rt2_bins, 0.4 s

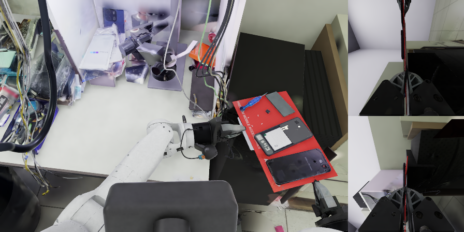R 258 -397 128, 99 15 -2, -2 0 -100, 2. L 424 -234 123, 13 -99 0, -1 0 -100, 2. Camera -3 1 872, 53 -3 -85, -2 -100 2

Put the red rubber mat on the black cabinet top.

0 138 128 126 129 129 127 255 139 125 125 128 127 126 255
